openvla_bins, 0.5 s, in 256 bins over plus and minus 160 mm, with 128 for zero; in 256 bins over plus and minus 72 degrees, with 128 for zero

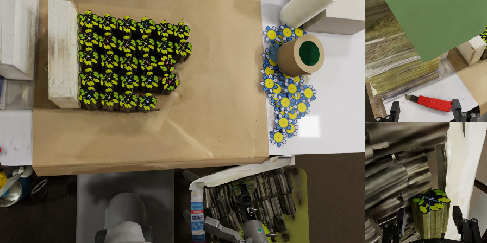R 197 240 864, -4 -49 87, -5 -87 -49, 62. L -503 72 313, 19 -70 69, 91 39 14, 70. Camera 699, 21 -8 -98

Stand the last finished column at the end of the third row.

130 129 127 128 129 129 226 128 128 128 128 128 128 255
